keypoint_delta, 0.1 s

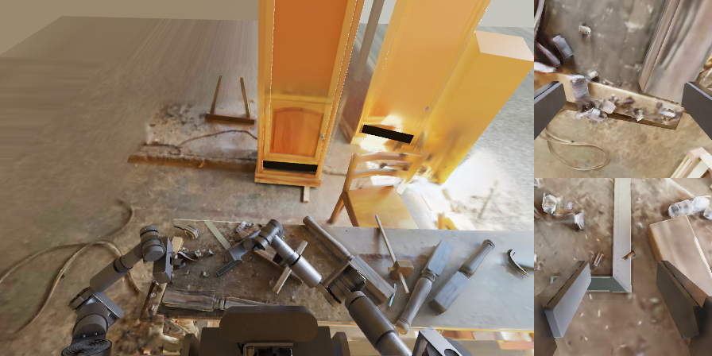R -102 1080 604, -35 84 42, 77 -1 64, 45. L -363 1076 480, 0 100 0, 19 0 -98, 76. Camera 1211, 2 73 69, 100 -3 0

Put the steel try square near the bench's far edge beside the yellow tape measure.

done
